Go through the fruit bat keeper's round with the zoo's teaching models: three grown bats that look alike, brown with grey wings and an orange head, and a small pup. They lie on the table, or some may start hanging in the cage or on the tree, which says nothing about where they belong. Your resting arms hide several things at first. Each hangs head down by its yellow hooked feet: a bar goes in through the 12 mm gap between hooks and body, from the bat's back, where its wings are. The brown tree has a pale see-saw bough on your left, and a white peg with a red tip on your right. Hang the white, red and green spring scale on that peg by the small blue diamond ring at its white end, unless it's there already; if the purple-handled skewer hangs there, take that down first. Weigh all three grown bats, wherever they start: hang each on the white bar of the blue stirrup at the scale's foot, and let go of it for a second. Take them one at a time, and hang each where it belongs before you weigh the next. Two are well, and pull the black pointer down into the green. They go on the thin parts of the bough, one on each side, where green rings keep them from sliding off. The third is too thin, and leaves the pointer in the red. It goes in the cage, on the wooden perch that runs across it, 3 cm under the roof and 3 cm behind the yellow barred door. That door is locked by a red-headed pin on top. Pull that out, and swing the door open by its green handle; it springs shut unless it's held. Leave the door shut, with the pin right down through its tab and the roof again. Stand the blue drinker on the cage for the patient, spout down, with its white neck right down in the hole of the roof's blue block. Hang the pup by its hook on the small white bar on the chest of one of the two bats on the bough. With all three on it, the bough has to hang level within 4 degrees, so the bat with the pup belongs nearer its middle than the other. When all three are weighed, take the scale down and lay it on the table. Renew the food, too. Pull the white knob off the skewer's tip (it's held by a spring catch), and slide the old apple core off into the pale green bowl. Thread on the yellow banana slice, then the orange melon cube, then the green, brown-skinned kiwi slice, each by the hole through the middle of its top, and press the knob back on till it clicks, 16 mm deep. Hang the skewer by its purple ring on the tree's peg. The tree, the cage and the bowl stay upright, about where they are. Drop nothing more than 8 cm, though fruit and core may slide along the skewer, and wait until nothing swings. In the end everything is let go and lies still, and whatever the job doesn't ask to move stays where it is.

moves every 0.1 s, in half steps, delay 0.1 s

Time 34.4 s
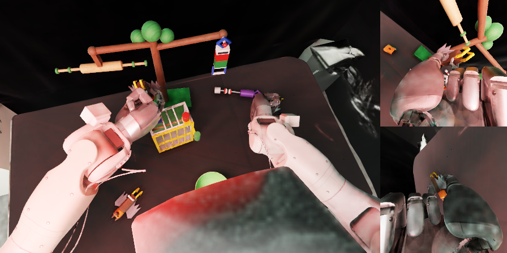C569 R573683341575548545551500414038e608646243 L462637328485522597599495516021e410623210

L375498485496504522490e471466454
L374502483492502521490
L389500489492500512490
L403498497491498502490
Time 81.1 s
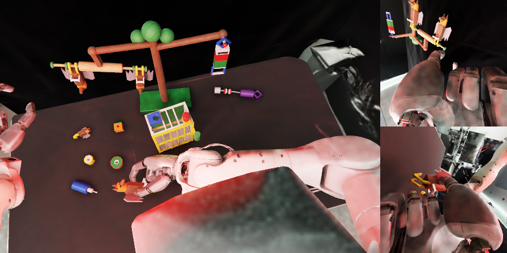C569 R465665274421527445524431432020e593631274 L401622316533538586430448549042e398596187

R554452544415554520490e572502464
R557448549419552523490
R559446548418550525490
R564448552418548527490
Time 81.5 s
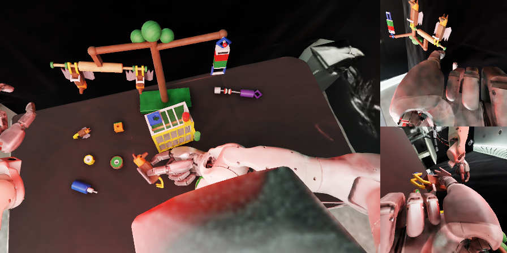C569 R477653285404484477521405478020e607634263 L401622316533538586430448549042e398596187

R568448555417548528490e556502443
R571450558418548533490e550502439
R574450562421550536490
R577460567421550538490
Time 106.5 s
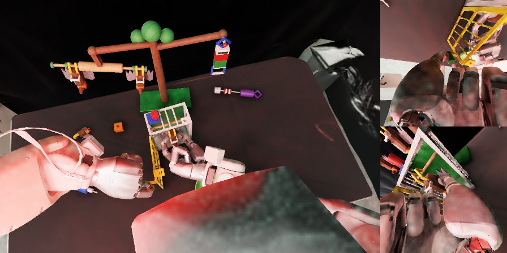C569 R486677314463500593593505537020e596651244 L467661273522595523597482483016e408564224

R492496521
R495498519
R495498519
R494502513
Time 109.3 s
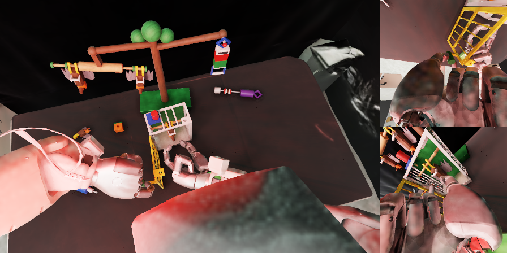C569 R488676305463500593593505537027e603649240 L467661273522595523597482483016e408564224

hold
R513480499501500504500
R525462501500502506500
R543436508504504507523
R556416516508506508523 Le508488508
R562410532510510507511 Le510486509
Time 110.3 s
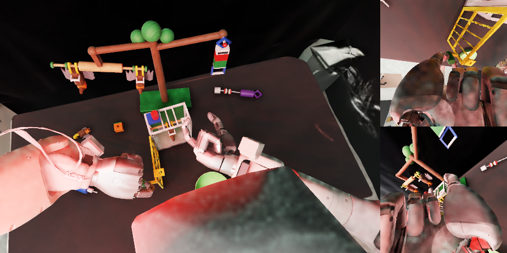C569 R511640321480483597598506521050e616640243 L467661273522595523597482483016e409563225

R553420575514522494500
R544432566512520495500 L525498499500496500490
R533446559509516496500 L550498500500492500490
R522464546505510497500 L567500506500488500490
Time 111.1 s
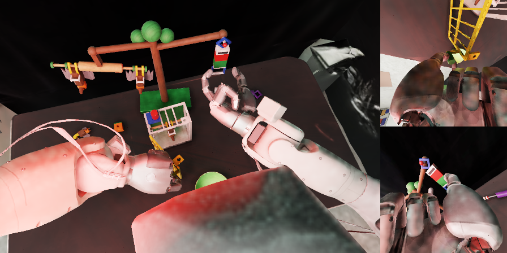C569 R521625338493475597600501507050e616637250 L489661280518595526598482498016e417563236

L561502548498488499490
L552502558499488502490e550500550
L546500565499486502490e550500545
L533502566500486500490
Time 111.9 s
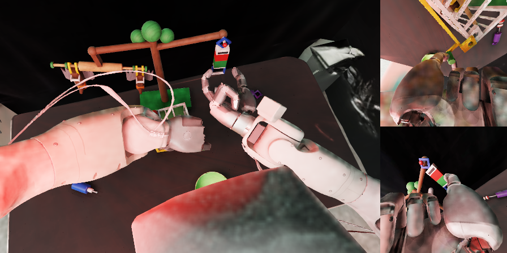C569 R521626338493475597600501507050e616637250 L502661303513595528597482515016e430566250

L504500522500496500490
L503500511
hold
L500498500500500500521
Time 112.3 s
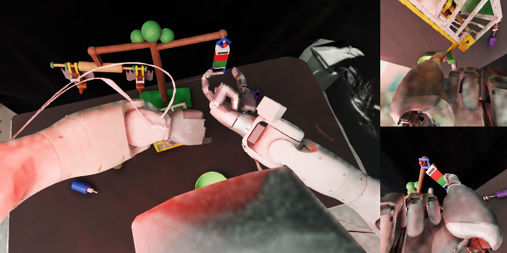C569 R521626338493475597600501507050e616637250 L503661305512595528597483516016e432567251

L500498500500500500521
L502500501500500500515
hold
hold
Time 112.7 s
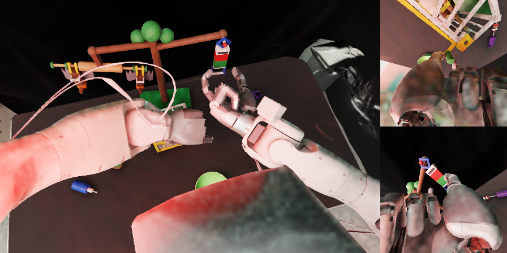C569 R521626338493475597600501507050e616637250 L503661306512595528597482516031e432566251

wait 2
L498494499
L498488499
L500474500
L500462500
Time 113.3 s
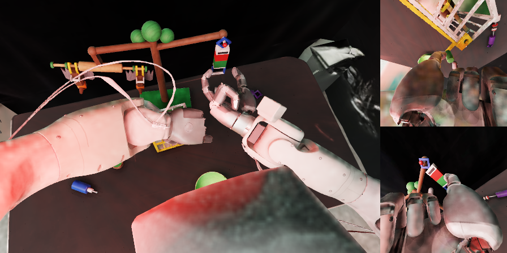C569 R521626338493475597600501507050e616637250 L503658305512595528597483516031e431565250

L500456500
L500458500
L499476502
L499494502
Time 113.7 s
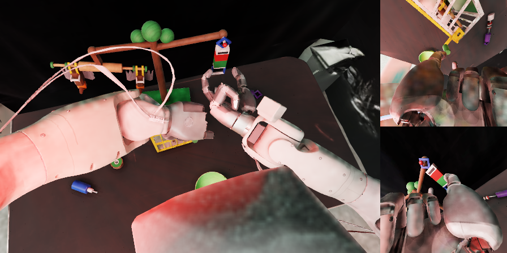C569 R521626338493475597600501507050e616637250 L503650306512595528597482516031e430561248

hold
hold
R498494516 L475500499497492497500
R497490532502496499500 L452498499495486495500
R500488535502494499500 L416496501492474492500
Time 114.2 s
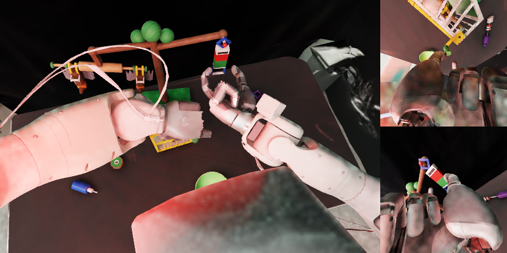C569 R520625341492475596600501509050e615637251 L498650305513595527596481522031e426561244

R500490535 L389494502489464488500
R498492529 L376496504491460487500
R498492522 L374496506491458487500
R499496510500498500460 L374498510492454485500e455508439
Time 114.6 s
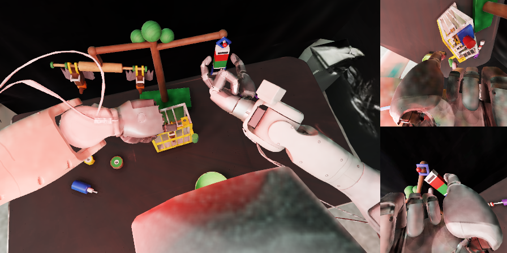C569 R520623347490474596599500510050e613637254 L473649306514596524583475550031e414563233

R499498502500498500460 L373500514494452484500e462510443
R502500501500500500474 L372502518495450482500
R502500501500500500474 L373504522495448482500
R500500500500500500474 L373506522497448482500
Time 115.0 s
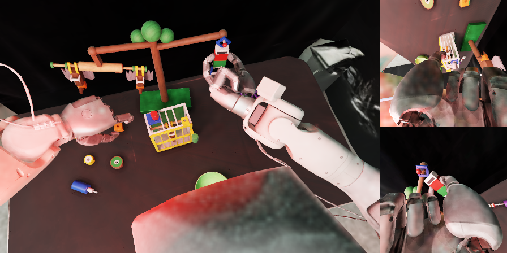C569 R520623347490474596599501511029e613636255 L445650310518595525555469578031e406566221

L374504520499448483500
L372504518501448482500
L374504518503452482500
L390502515506460487500
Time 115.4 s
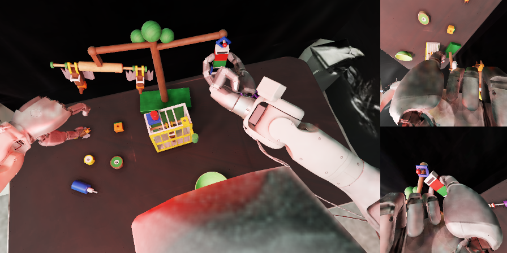C569 R520623347490474596599501511029e613636255 L418650315519592533517464592031e402572214

L407502511505466489500
L436500507505476491500
L460500503504486495500
L481500503502492499500
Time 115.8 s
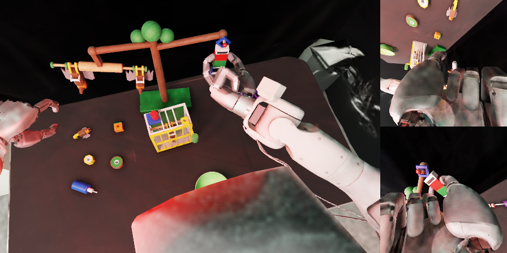C569 R520623347490474596599500511029e613636255 L403650317518590540497460592031e400575211

hold
hold
hold
hold
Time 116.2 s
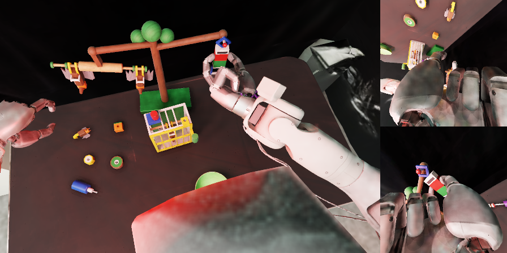C569 R520623347490474596599500511029e613636255 L402651317518590540496460592031e400576211

R501494498
R501486496
R502490486
R503498476
R504502470
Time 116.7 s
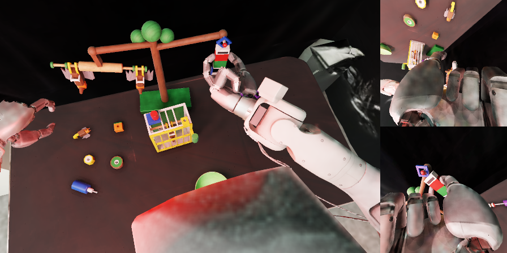C569 R520621344490474596599501511029e615636254 L402651317518590540496460592031e400576211

R505500466
R505504466507498491490
R507510467512496480490
R510522474525492455490
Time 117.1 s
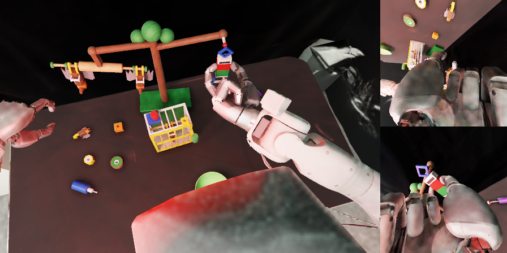C569 R521622337486471595599493512029e619632252 L402651317518590540496460591031e400576211

R509530484540488432490
R511536491549484422490
R514540494552482419490
R516544496554480420490
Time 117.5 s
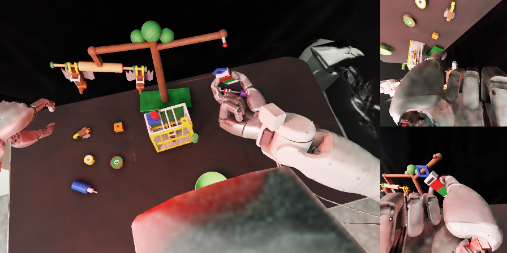C569 R523630334450455574572431508029e628621253 L402651317518590540496460591031e400576211

R517544499556478420490
R519546499556476420490
R519548499555474422490
R521550500555472424490
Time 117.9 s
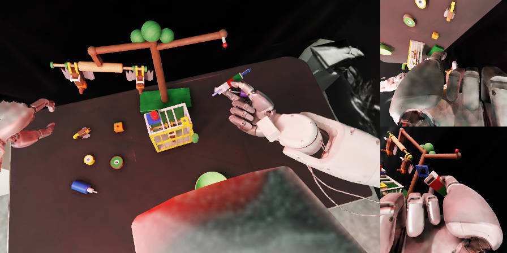C569 R527641333414471543521405479029e631612255 L402651317518590540496460591031e400576211

R523552500553470424490
R525550501552470427490
R525548501551468429490
R527552499551464429490
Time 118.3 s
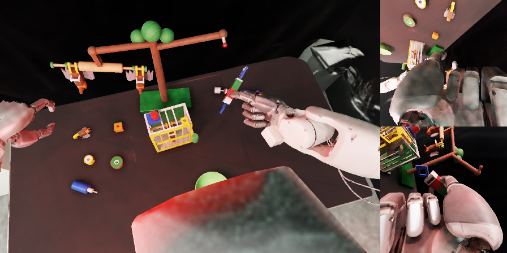C569 R531651333402507519484417447029e632607257 L402651317518590540496460591031e400576211

R529552500551462429490
R529552500551458429490
R531552500549456429490
R533552501547454428490
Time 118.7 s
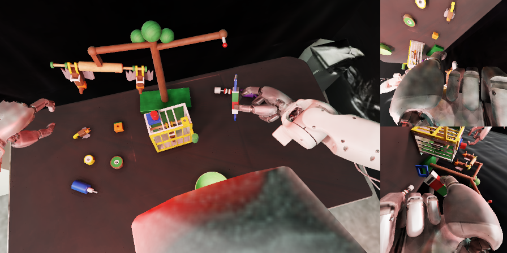C569 R537663332417555501472459413029e632605259 L402651317518590540496460591031e400576211

R533550501547450430490
R533550501542448431490
R535550502541446430490
R534548503539442430490
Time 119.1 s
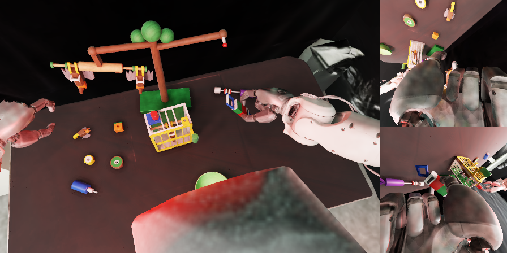C569 R545675332458591500501500400029e631604261 L402651317518590540496460591031e400576211

R535550502535442429490
R535548502530444432490
R535548502522446436490
R525548501515460454490
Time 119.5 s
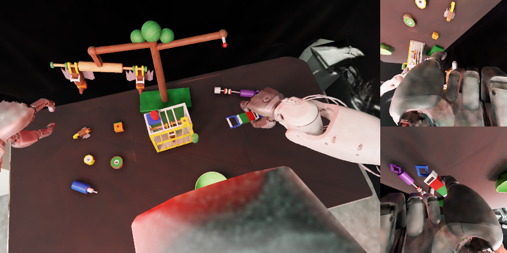C569 R553686332507599515547509412029e627605265 L402651317518590540496460591031e400576211

R515550500509474469490
R506546500504488485490
R500540500e483504516
R500530500e487498515
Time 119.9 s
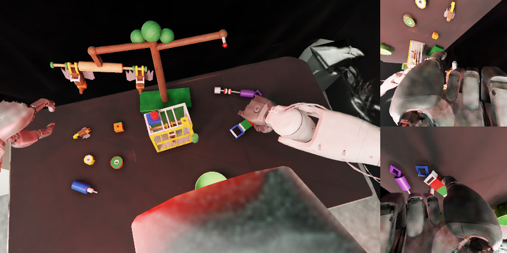C569 R555697332519596520558506419029e624607269 L402651317518590540496460591031e400576211

R497514503
R498508501
hold
hold
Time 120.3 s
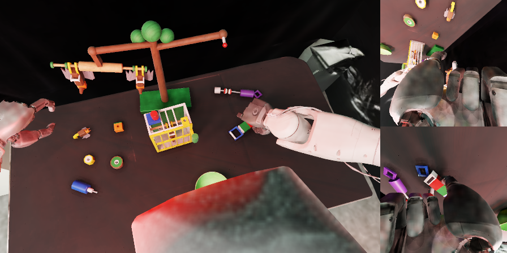C569 R555698332518596520558506419029e623607270 L402651317518590540496460591031e400576211

hold
R500500500499500502526
R500500500499500502526
R502500501500500500521
hold
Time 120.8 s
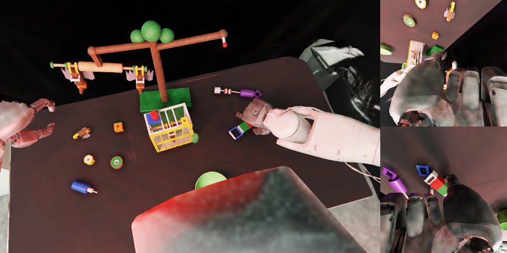C569 R555698332518596520558506419049e623606270 L402651317518590540496460591031e400576211

hold
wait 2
R500478500
R500454500
R498442501
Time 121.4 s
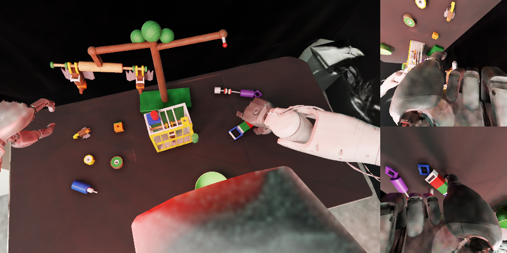C569 R555692332518596520558506419049e624604269 L402651317518590540496460591031e400576211

R496438501
R468432497498494501485
R439428495495488505485
R413426492492484506495
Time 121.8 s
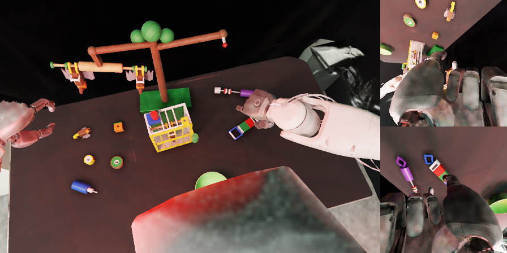C569 R548679332516597519562505421036e624601271 L402651317518590540496460591031e400576211

R399426490492480506500
R391426490494478507500
R389426487494478507500e447480549
R388430485494478507500e440476550
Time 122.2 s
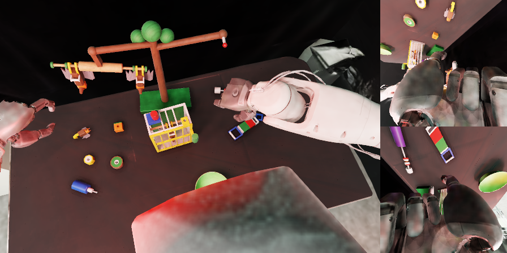C569 R523662329508599514574504433036e614598280 L402651317518590540496460591032e400576211

R387430487495480505500
R385434482493478504500
R384440477490478506500
R382444475490480506500
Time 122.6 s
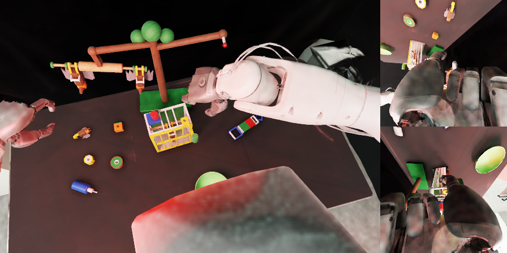C569 R502650326503599510582503443036e600594288 L402651317518590540496460591032e400576211

R380448474489480503500
R393462476489482503500
R407474476491486504500
R437494482493492502500
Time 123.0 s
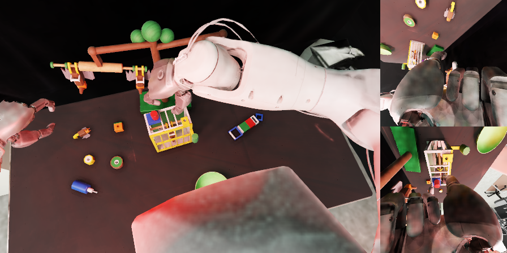C569 R479642321500600502588501453036e583592293 L402651317518590540496460591032e400576211

R460506487496494501500
R481508495
R495502496
hold
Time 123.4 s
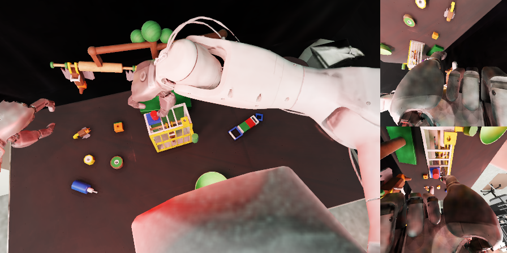C569 R474642320499600500590501456036e577592294 L402651317518590540496460591032e400576211

hold
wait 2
R500518500501504498500
R499536502503508497500
R500538500501506496500
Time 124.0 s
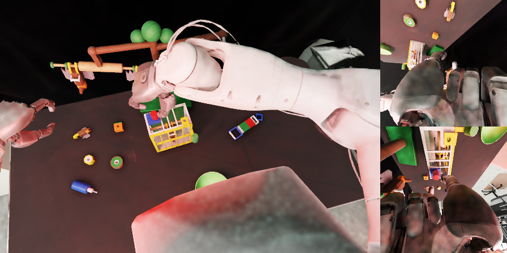C569 R475647320501600501588500453036e576594294 L402651317518590540496460591032e400576211

R501534498
R498528499
R498524499
R500512500502500501464
